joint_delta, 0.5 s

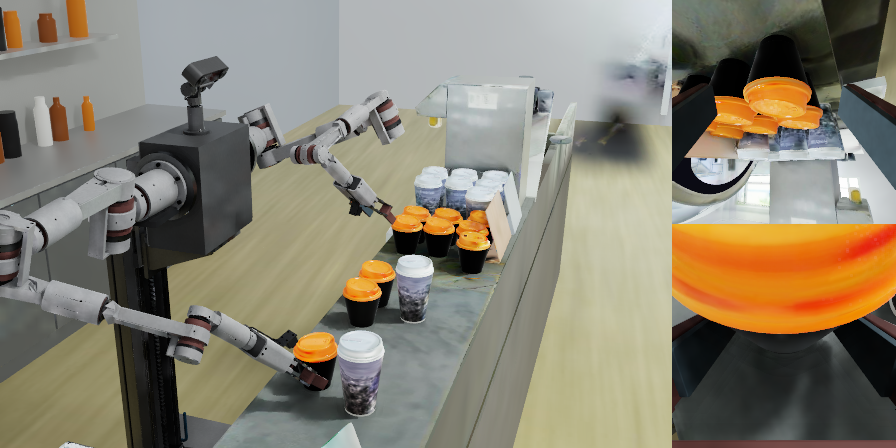R joints -11 7 -6 -100 131 44 -66, 481 -434 24, 39 64 -67, 85 -52 0, 66. L joints -24 89 9 -108 -100 120 15, 424 238 128, 32 64 -70, -90 44 0, 77. Camera 983 -1679 837, -32 88 -34, 94 34 0

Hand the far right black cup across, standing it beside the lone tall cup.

R500500500500500500500512 L525463531470548479508502
